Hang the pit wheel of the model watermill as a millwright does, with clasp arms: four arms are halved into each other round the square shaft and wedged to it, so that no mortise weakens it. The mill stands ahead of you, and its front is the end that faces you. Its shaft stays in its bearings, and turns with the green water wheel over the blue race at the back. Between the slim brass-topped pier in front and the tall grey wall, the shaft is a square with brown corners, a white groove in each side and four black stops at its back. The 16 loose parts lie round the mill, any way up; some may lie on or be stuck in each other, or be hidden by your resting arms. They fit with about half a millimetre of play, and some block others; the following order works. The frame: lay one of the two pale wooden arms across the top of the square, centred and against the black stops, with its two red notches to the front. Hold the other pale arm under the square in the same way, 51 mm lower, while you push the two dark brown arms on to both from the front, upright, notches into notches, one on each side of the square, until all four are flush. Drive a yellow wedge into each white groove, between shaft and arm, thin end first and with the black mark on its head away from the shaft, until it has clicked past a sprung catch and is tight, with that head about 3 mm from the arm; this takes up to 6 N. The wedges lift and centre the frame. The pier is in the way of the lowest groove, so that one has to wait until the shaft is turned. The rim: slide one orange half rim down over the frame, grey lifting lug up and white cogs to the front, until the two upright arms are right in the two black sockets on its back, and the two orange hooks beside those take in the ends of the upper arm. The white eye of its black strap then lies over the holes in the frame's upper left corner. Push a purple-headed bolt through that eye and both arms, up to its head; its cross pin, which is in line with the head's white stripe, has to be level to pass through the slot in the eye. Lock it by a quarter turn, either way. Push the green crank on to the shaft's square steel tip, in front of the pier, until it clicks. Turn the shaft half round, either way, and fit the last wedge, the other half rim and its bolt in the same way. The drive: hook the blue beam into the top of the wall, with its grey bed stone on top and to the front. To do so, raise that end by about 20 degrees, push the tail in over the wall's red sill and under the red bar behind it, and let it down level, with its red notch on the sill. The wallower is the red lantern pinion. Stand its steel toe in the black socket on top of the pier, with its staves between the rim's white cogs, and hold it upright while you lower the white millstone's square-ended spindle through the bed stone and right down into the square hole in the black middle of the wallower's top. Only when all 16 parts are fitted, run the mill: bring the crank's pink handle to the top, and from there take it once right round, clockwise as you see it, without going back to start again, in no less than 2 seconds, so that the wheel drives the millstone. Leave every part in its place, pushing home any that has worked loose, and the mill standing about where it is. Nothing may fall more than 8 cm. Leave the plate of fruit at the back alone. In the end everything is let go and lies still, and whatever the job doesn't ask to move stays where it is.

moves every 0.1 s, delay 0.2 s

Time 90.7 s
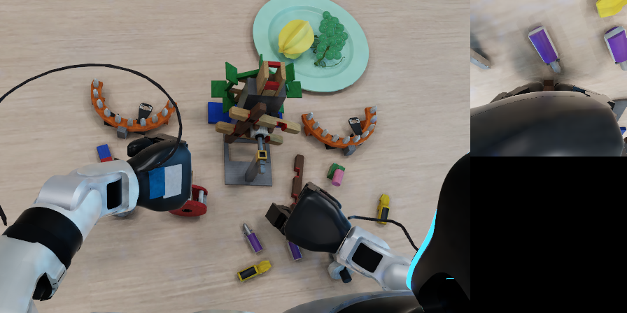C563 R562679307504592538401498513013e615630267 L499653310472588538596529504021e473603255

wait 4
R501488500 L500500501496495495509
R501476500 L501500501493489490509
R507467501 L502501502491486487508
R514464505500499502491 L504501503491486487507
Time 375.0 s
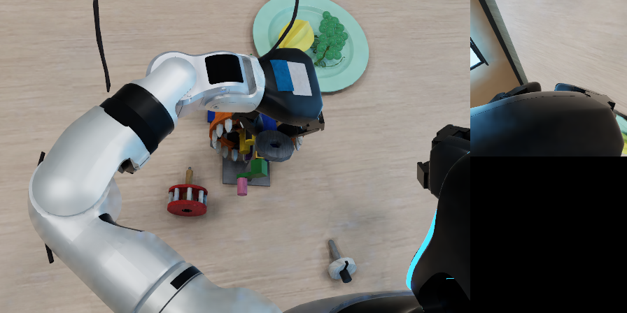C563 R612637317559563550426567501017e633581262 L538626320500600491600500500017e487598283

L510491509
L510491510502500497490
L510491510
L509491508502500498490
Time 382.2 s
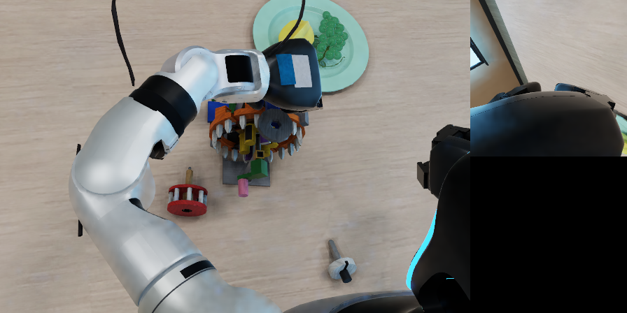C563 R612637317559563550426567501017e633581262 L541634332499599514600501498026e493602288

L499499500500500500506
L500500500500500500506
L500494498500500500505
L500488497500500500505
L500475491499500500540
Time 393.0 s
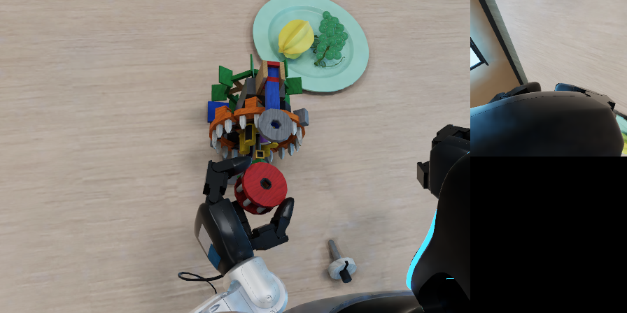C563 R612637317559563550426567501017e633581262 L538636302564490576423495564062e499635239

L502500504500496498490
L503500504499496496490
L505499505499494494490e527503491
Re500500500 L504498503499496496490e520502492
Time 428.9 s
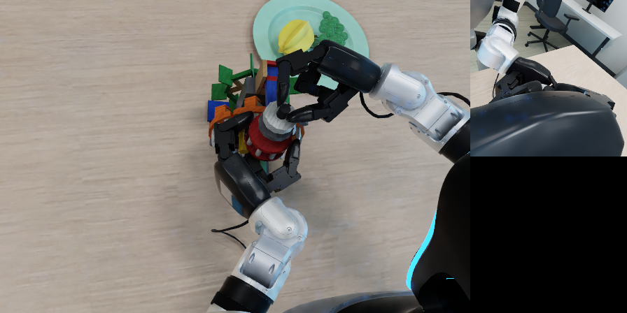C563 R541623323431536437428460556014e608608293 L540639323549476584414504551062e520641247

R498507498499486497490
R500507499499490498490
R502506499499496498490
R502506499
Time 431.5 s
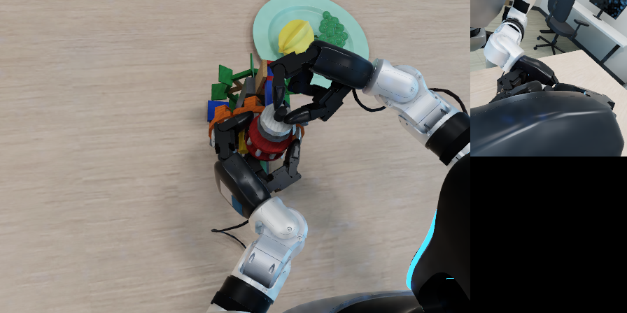C563 R540624323439536430422459547014e604609294 L540639323549476584414504551062e520641247

R500504499
R500504499
R500504499
R500504499
R500504499
R500504499
R500504499
R500504499
R500503499 L500500501500500499520
R500501500500500500490 L500499501500500499520
R500501500500500500521 L500500500500500500517
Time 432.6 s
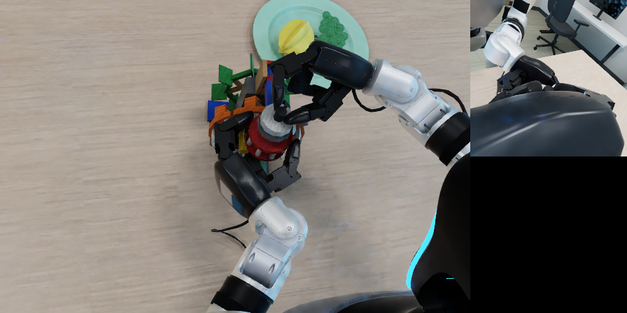C563 R540624323439536430422459547014e604609294 L540639323549477584414504551062e520641247

R500500499501500500521 L498495500502499500511
R500500499500500500515 L498495500503499500508
R499500498500499500511 L498495500502499500507
R499500497500498500508 L499497500501499500506
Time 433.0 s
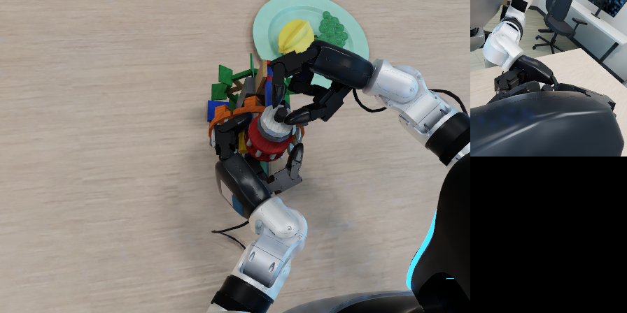C563 R541625324437536431423460550021e604609294 L541640323550478584415505553071e520641247

R499501497500498500507 L499499500500500500505
R499500497500498500506 L500500500500500500505
R499500498500499500506
R501497503500499500506 L497501496
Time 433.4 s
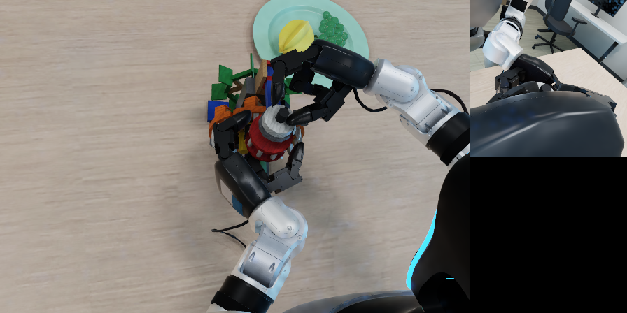C563 R541625324437536431423460549023e604609295 L541639323550477584415505552073e520641247

R504494507500499500506 L495503493
R512489515500500500506 L493503489
R518483522500501501506 L493503488
R529486514501502503506 L494502489501501500460
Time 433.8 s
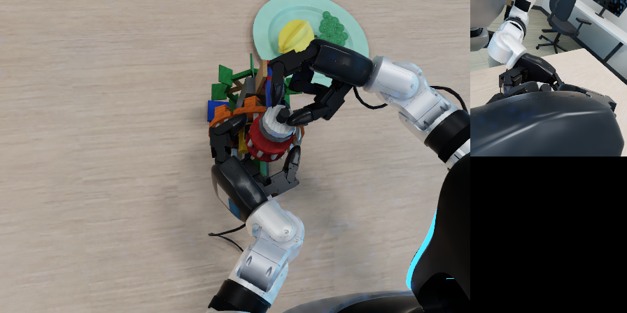C563 R542625324441537428420463547024e603609295 L539640321549478584414505551073e519641245

R533490500502501505505 L495501491501501500460
R534494491503501504505 L496500493501500500462
R530495485503499504500 L498500494501501501477
R528497482503499504500 L499500495501501504484
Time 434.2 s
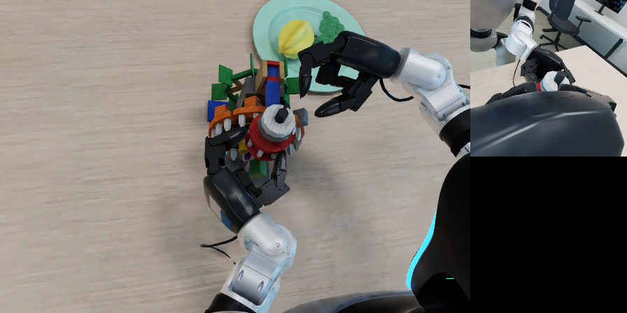C563 R554625327439537430421465550025e607608293 L537641317550478584415504552046e517640241

R527498482503499505500 L500500495501502505484
R527498482503499505500 L500501495501502506486
R529499481503499505500 L500502495500502506490
R529499482503500504500 L500502496500502507500
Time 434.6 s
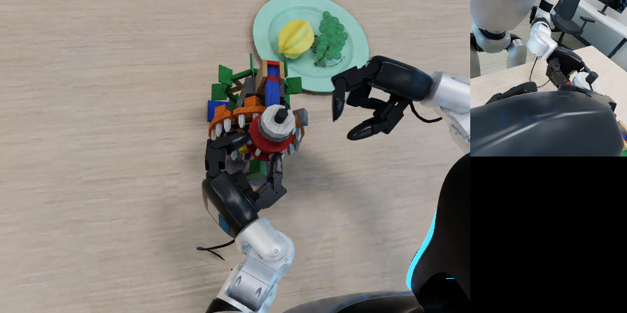C563 R565628320440537429420465549025e616609287 L537641316552480583415499553032e515640240

R529499483504500504500 L500502495500502508500
R530499483504500504500 L500502494501503509500
R530500484504501504500 L500502494501503509500
R531501485504502503500 L500501494501503511500
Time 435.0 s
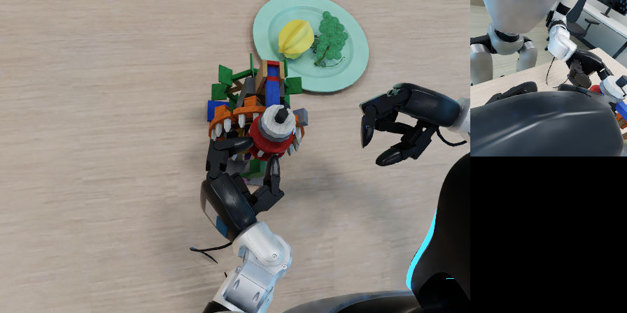C563 R578632312440536428420465549025e623610280 L537641314557485580418490556029e513640239

R532501484504502503500 L501501494501503512500
R532501485504502503500 L501501494501503512500
R530500488504502503500e504507488 L500502494501503512500
R527500491504502502500 L500502495501502511500
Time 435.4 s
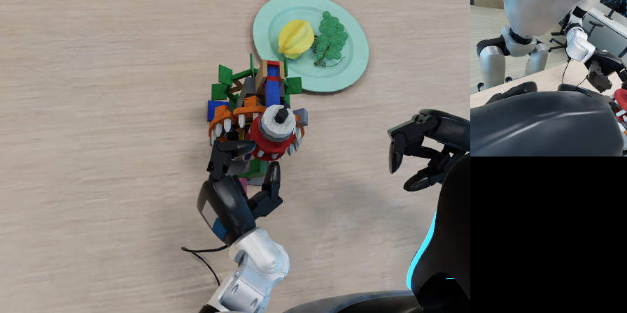C563 R588635306440535428420464548025e626611276 L538641313562491578422480559029e511639239

R523499494504502502500 L500502496501502510500
R518498496504502502500 L499502497501502508500
R515499497503503502500 L499502497501501506500
R512499497503503502500 L499501498500501505500
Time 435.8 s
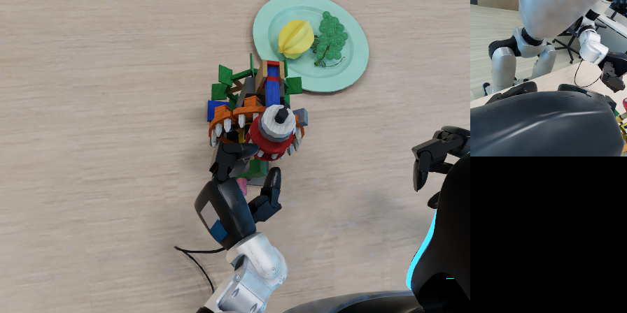C563 R596637302441535428420463548025e626613273 L538641311565497576427470561029e509639239

R509498499503503502500 L499501498500501504500
R506497501502502501500 L499502496501502510500
R503497503502502501500 L500502494503504516500
R502497503502502501500 L501503494504505521500
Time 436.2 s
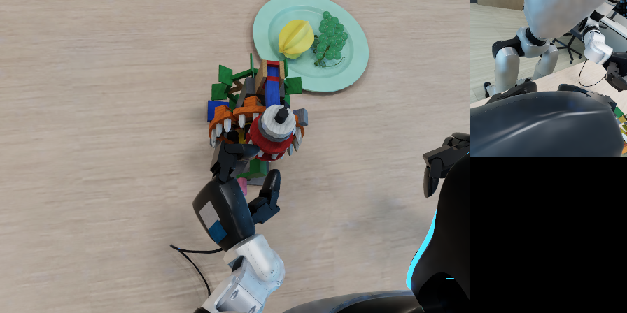C563 R599637301440536428421462548025e626614272 L538641311566501575430465562029e507638239

R501496503502502502500 L501502494504505522500
R501496503502502502500 L500502495505505523500
R501497502 L499503495505505523500
R501498502 L499502497504503515500e496498498
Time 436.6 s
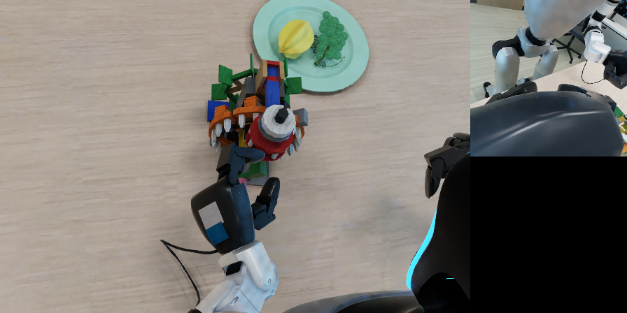C563 R599637301439535429421461548025e626614272 L538642308570516570447446565029e503637239

L499501499502501507500e500500496
L498501500
L497501501
L497502501
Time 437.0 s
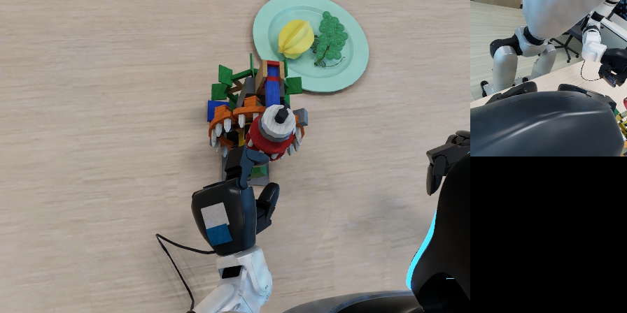C563 R599636301438535430422460549025e626614272 L539642307570522568456438565029e502637239

L497502501
L497502500
hold
hold
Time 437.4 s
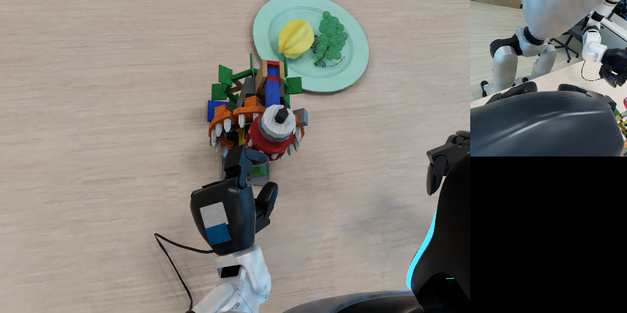C563 R600636301438535430422461548025e626614272 L538642308569523569456438565029e502637239

hold
hold
L500501498502502507500
L499502497504504515500
L500504496506505520500
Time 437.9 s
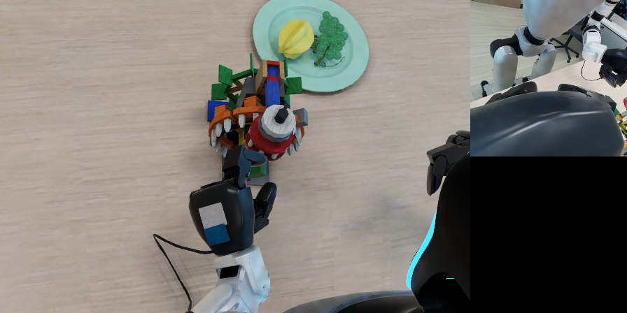C563 R600636301438536430422461548025e626614272 L538642307569525568460435564029e500636239

L500503496507505521500
L500503495508505521500
L499504495508505521500
L499505495508505521500
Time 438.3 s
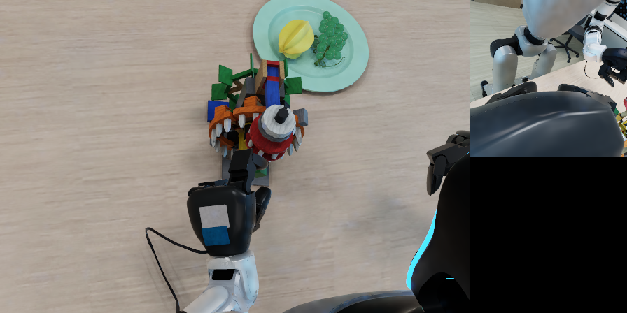C563 R600636301438536430422461548025e626614272 L537644306565538566483423561029e496635241

L498505496508505521500
L497505496509506521500
L496506496509506521500
L496507496509506521500
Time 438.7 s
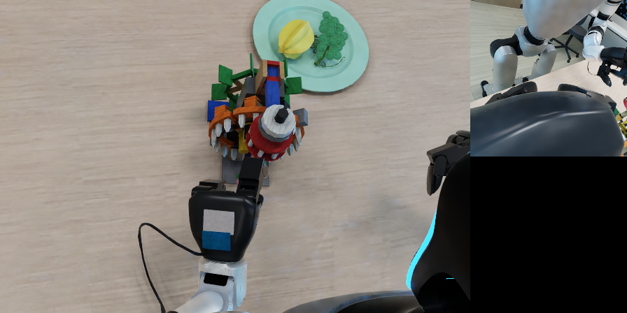C563 R600636301438536430422461548025e626614272 L536645304559547566505417555029e493633242

L496507496510505521500
L496507497510505520500
L495508497511505520500
L495508498511506520500
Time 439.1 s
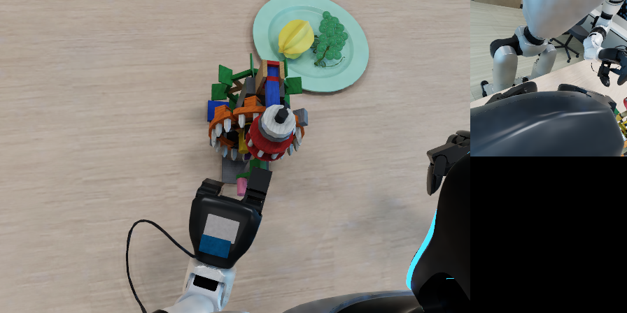C563 R600636301438536430422461548025e626614272 L535648303551554567530416546029e490630244

L494509499512506520500
L495509500512507520500
L495510500512507520500
L496511501512507519500
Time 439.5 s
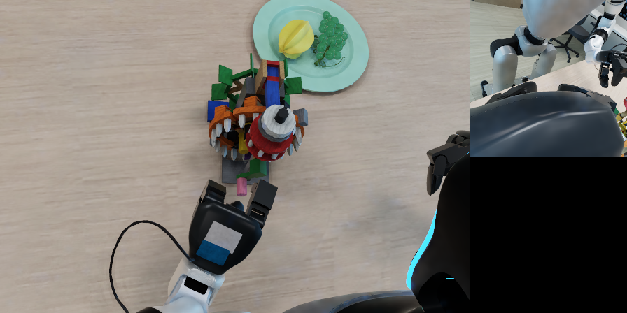C563 R600636301438536430422461548025e626614272 L534651302543558569553422532029e488629246

L496512501512507519500
L497512503511507518500
L497510504510507516500
L497508505509506512500
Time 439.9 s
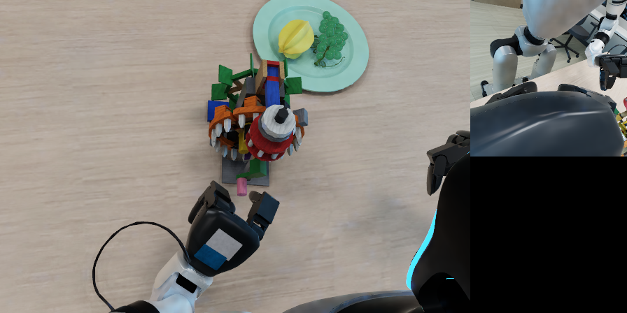C563 R600636301438536430422461548025e626614272 L533655302537558573572433517029e487628248

L497507505508505511500
L498507506507504510500
L500506506507504509500
L500505507506504508500
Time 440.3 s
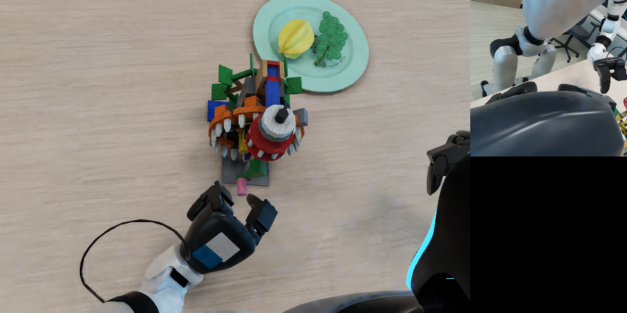C563 R600636301438536430422461548025e626614272 L532658303534556575582443505029e487628251

L499503505504502506500
L498501503502501503500
L498500502
L498500503
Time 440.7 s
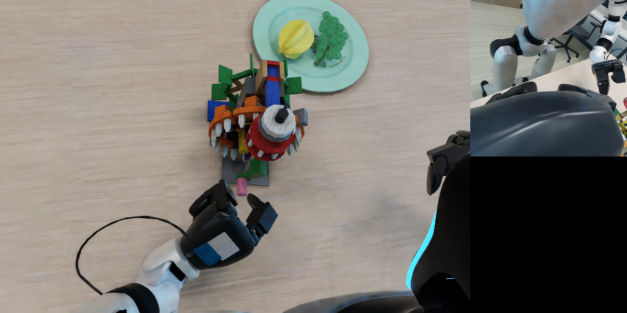C563 R600636301438536430422461548025e626614272 L533659304533556576586449499029e488629253

L498499503
L498499503
L499499502
L499499502
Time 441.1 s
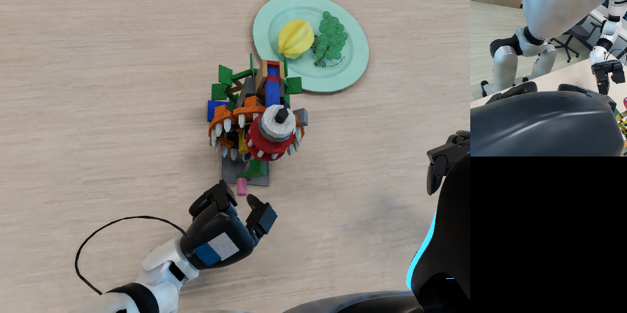C563 R600636301438536430422461548026e626614272 L533659304533556576586450499029e488629253

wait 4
L501503504
L503505507
L504507509
L504507508
L503507507
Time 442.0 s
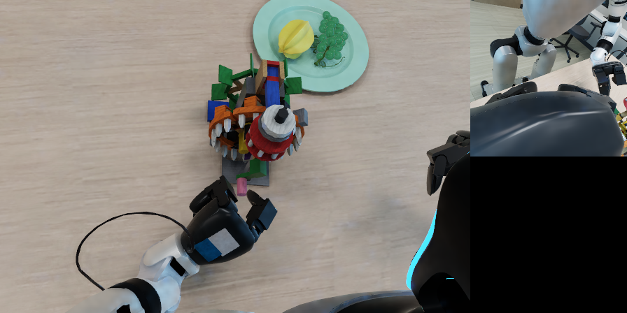C563 R600636301438536430422461548026e626614272 L533660307533555577587450499029e489630255

L503506506
L503504505
L502503505
L503503505
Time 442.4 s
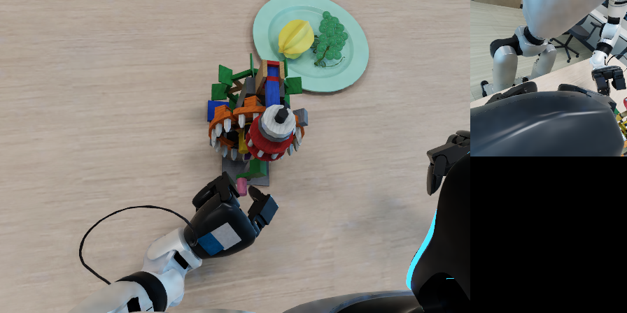C563 R600636301438536430422461548026e626614272 L534662309532555577587450499029e491631256

L502503504
L502502503
L501501502
L501500501
